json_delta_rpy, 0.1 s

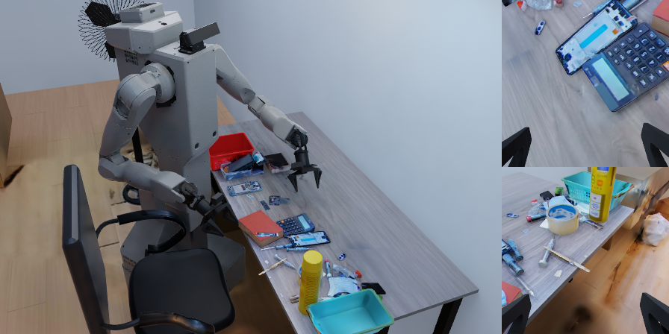R 444 -250 150, 94 0 -35, 1 -100 3, 89. L 560 145 145, 50 -45 -74, -86 -35 -37, 89. Camera 1248 -1262 1309, -47 68 -56, 82 57 0

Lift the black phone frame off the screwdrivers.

{"left": {"position": {"x": 6.0, "y": -5.2, "z": -2.5}, "rotation": {"roll": 1.9, "pitch": 0.9, "yaw": -2.8}}}
